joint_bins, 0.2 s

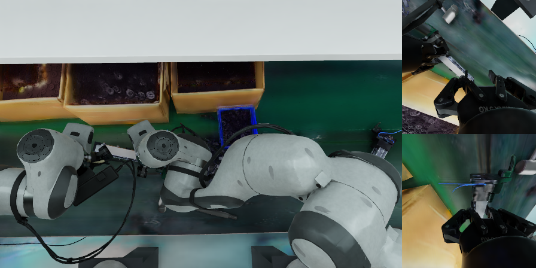R joints 11 37 36 -120 -37 163 -3, 392 204 58, 7 31 -95, -98 22 0, 33. L joints -22 -20 29 -164 15 143 -40, 349 325 141, -1 -1 -100, -56 83 0, 63. Camera 241 17 1059, 22 0 -98, -1 -100 0

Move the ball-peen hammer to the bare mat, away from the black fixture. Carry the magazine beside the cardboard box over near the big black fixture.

141 133 117 133 133 133 125 1 128 130 135 134 128 124 142 181
